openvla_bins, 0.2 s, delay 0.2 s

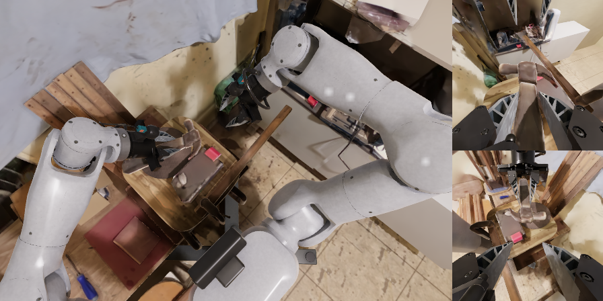R -1 -93 700, -61 45 64, -33 -89 31, 51. L -147 -13 726, 63 -3 78, 42 86 -31, 34. Camera 1038, 0 -33 -94

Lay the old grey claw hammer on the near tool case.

128 128 128 128 128 128 154 149 117 132 129 129 131 0
